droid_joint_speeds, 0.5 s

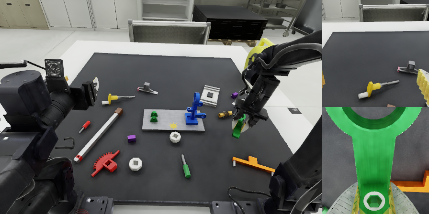R joints -1 99 62 -63 -12 20, 255 -240 85, -15 21 -97, -40 -91 -13, 22. L joints 6 14 11 -1 6 1, 255 266 253, 100 -4 -8, -3 -100 1, 82. Camera -155 38 522, 76 -1 -65, 2 -100 4

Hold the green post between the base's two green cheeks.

[0.05, -0.14, -0.09, 0.19, -0.30, -0.19, 1.00, -0.13, 0.71, 0.64, -0.23, 0.12, 0.19, 0.27]
